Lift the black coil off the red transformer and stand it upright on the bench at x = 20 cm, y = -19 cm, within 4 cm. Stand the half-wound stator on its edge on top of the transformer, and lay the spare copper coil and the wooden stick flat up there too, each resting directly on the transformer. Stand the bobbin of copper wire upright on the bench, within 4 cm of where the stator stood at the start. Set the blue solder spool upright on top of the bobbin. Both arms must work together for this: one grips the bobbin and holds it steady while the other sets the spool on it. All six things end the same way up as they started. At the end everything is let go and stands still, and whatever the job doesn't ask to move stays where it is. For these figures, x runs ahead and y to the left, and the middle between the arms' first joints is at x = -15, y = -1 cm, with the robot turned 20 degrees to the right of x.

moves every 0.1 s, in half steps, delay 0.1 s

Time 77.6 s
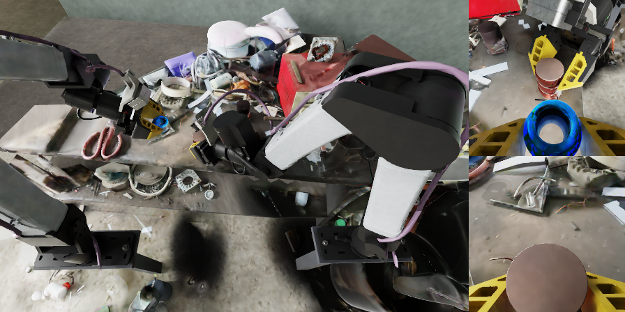C559 R477625342433550555563500577043 L457606340586552499499499400038

R504508499
R502508499
R502508499
R502508499
R502508499
R502508499
R502508499
R502508499
R502506499
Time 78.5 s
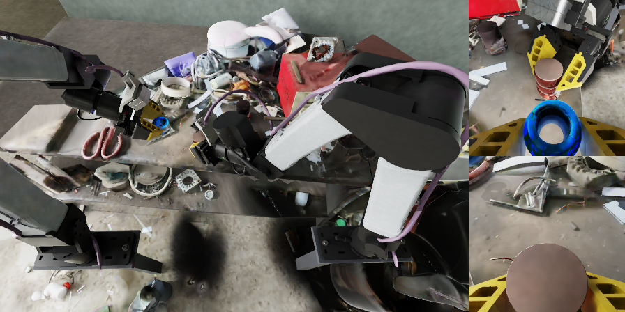C559 R477625342433550555563500577043 L457607340586552498499498400038

R502506499
R502508499 L516500500500504500490
R502506499 L533498500500506500490
R502506499 L560498501502510501490
R502506499 L577496506502512501490
R502506499 L557496511502508501490
R502506499 L554496516502506501490
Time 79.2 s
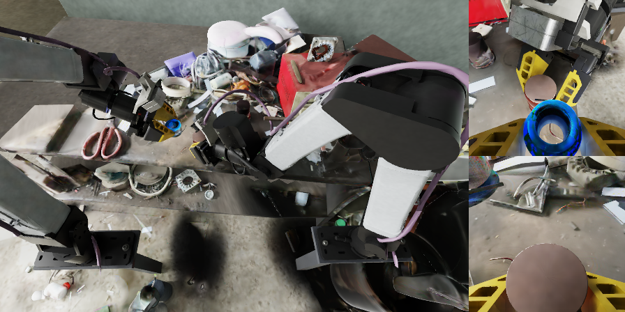C559 R477625342433550555563500577043 L468607337585552489490497401038

R502506499 L552492524504504501490
R502506499 L547488527508504500490
R502506499 L545494524508504500490
R502506499 L535502524508502500490
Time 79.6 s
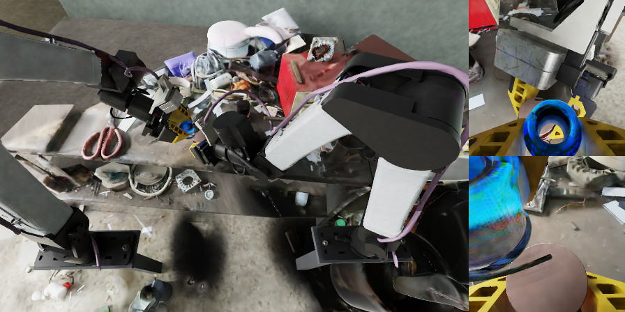C559 R477625342433550555563500577043 L475608337585551485486495401038

R502506499 L531506525508502500490
R502506499 L523508525510500501490
R502506499 L515508522510500501490
R502506499 L508508523510498501490
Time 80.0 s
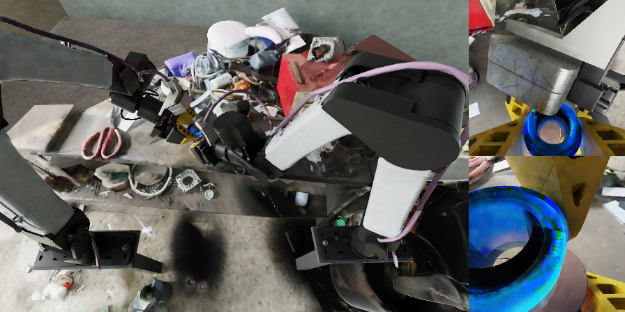C559 R477625342433550555563500577043 L478610338585551484485495401038

R502506499 L505506520508498502490
R502506499 L504502516508498502490
R502506499 L503500513508500502490
R502506499 L503500511508500502490
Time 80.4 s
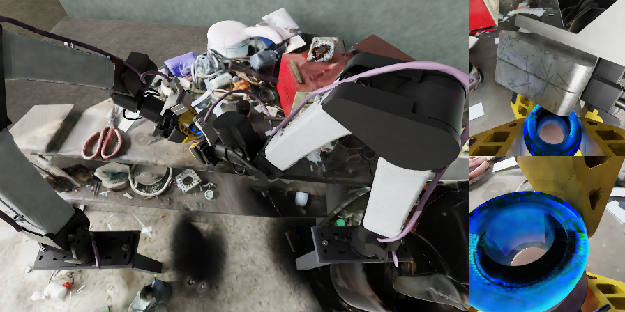C559 R477625342433550555563500577043 L478611339585551485485496401038

R502506499 L503500511506500502490
R502504499 L503500511506500502490
R502504499 L501506511506500502490
R502504499 L502510509
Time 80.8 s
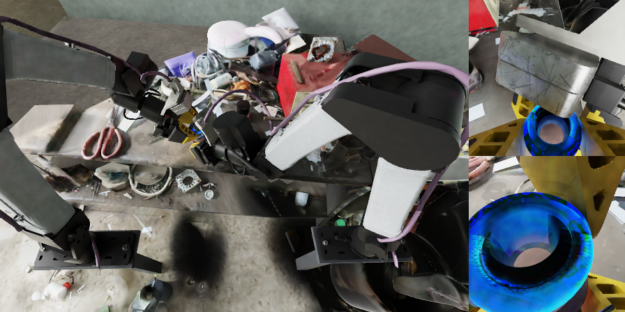C559 R477625342433550555563500577043 L479611339585551485485497401038

R502504499 L500516508
R502504499 L498516506
R502504499 L498514501
R502504499 L498510499
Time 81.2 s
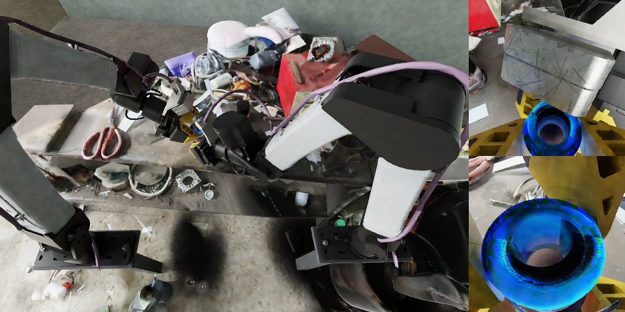C559 R477625342433550555563500577043 L479612341585551486485498401038

R502504499 L496508499
R502504499 L496508499
R502504501 L497508497
R502504499 L497508497
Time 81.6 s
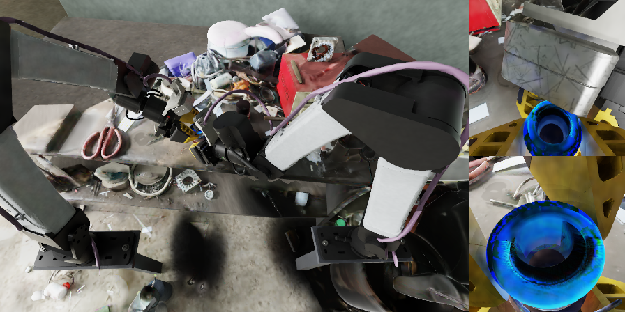C559 R477625342433550555563500577043 L479613341585551486485499401038

R502504499 L498504499
R502504499
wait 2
L498502499499500502532
L498502499499500502532
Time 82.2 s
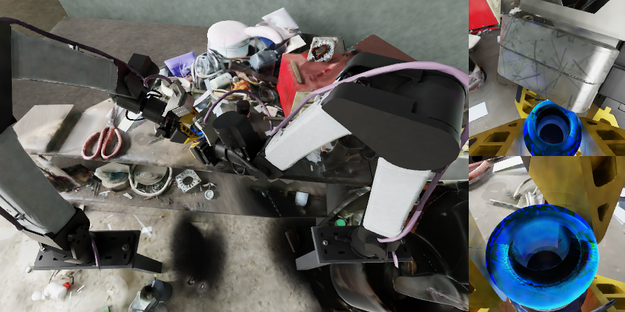C559 R477625342433550555563500577043 L479613340585551486485499401040

L498502499499500502528
hold
hold
hold
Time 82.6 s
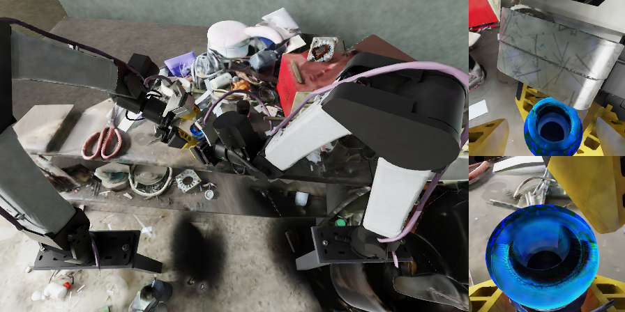C559 R477625342433550555563500577043 L478614341584552487485499401068

L491494502501500498500
L481488503502500499500
L464476505507500498500
L449462512511500497500
R500502500500500500516 L442440518520500493500
R500502500500500500516 L442418518530504489500
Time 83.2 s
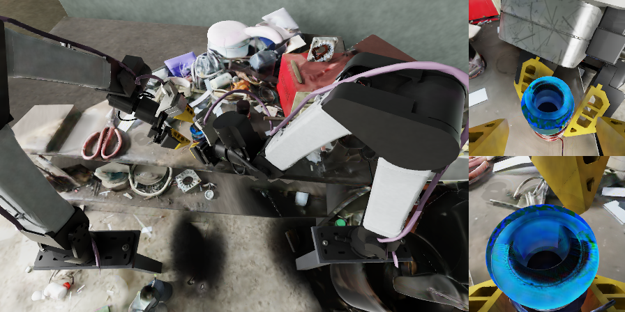C559 R477625341433550555563500577044 L471613342584553488487499401068

R500502500500500500515 L454418511530506489500
R487470509508500510517 L474434504523506490500
R475446516512500518516 L493456496513506491500
R475448516512498518509 L502468494508504492500
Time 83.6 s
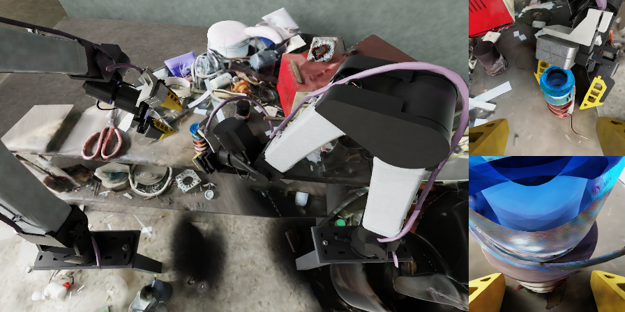C559 R481632339438559552564499577074 L465606343585553493486509401068

R476448514512498518500 L502470499506502491500
R476450514510498517500 L503470503506502491500
R480456513509498515500 L503470503506500491500
R483464510508500510500 L503472505506500493500
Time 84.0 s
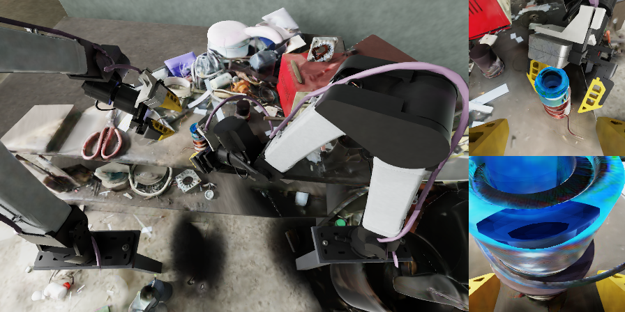C559 R479629340435555554564499577074 L465605342585552492485510402068

R488474505504500507500 L501478504505500495500
R498478499503500505500 L501488504
R505480495503500505500
R516470488504500507500
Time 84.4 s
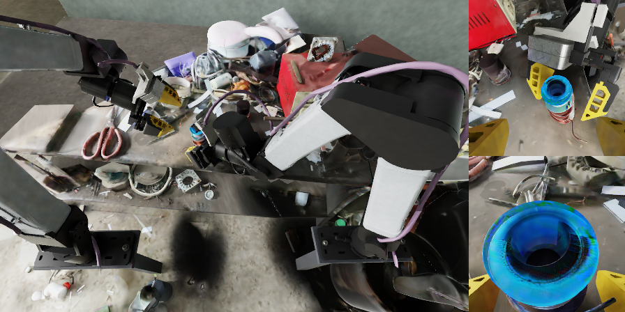C559 R477623342433549555563500577074 L466602343586550493485513402068

R524464479504500507500
R524484479
R527494476499500496500
R530506473494500490500
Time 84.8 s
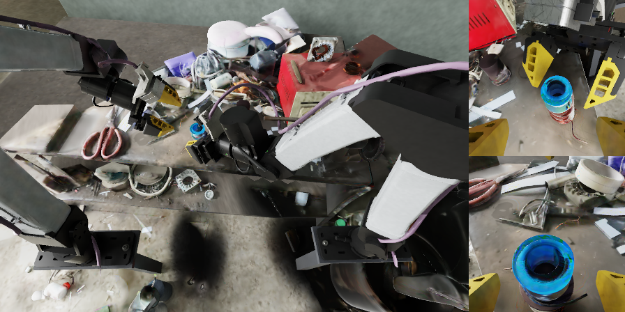C559 R478615341430542557563501577074 L466602343586550493485513402068

R537514468491500485500
R537518470489500485500
R536530472490500483500
R536542472489500480500
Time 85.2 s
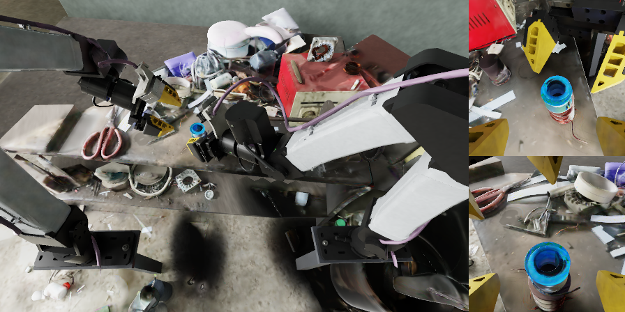C559 R481609338429541557563501578074 L466602343586550493485513402068

R536544472489502480500
R534540474488502482500
R531536475490502483500
R530536479489502485500
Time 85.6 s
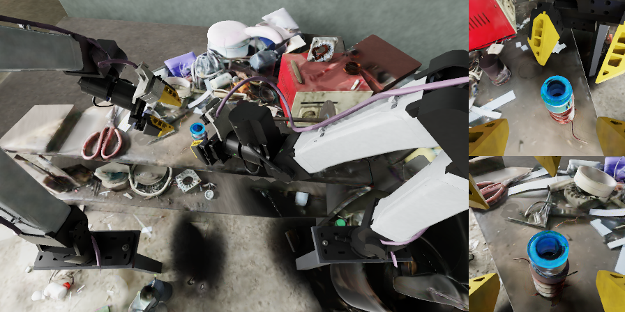C559 R483609336430544556563500578074 L466602343586550493485513402068

R528540480489502485500
R525544484491502485500
R521544485491502487500
R520542487491502487500
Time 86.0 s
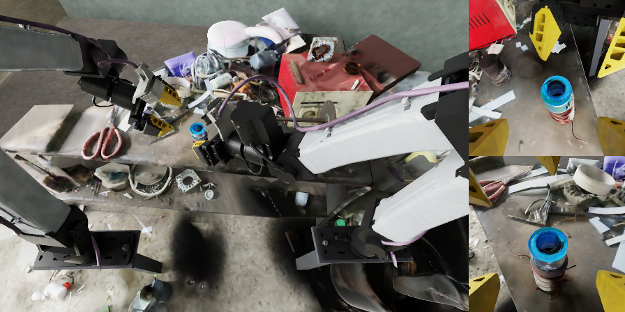C559 R485609335430545556563500578074 L466602343586550493485513402068

R518540486491502487500
R518540488491502487500
R515534489492502490500
R512524495496502493500
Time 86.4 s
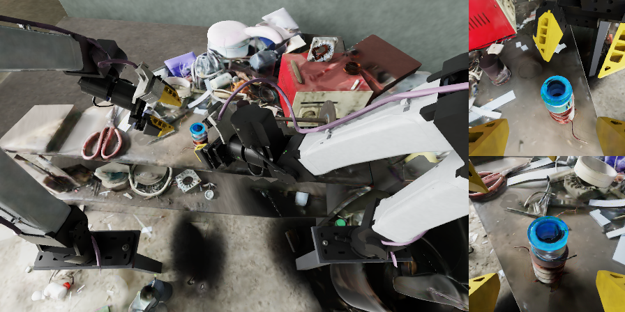C559 R486612334432549555563499578074 L466602343586550493485513402068

R507514498
R502508499
hold
hold
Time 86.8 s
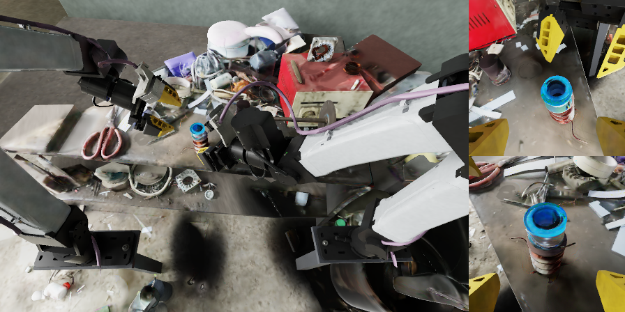C559 R487614334434551555563499577074 L466602343586550493485513402068

hold
hold
hold
hold
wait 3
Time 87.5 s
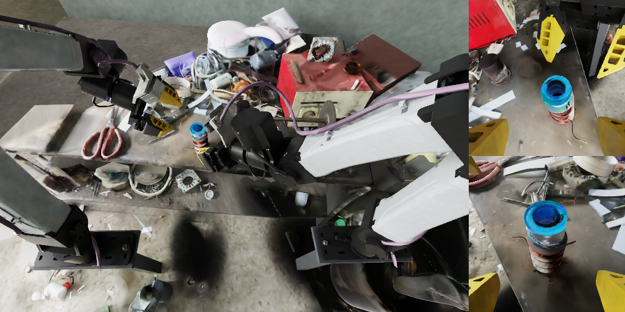C559 R487614333434551555563499577074 L466602343586550493485513402068

hold
R498496501
R498496501
R498496501
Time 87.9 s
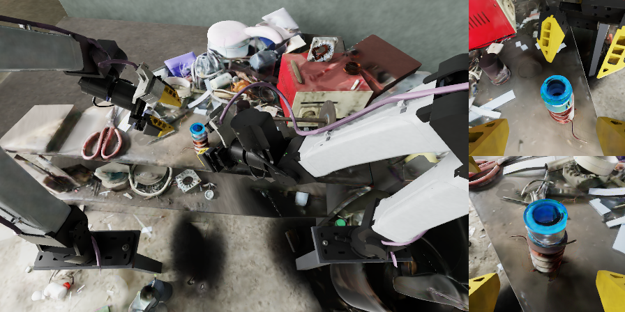C559 R487614333434551555563499577074 L466602343586550493485513402068

R498496501
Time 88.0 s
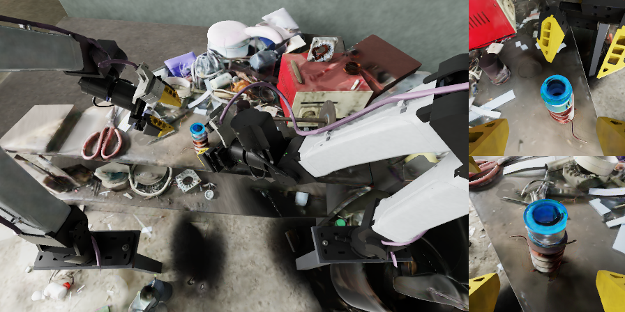C559 R487614333434551555563499577074 L466602343586550493485513402068

done
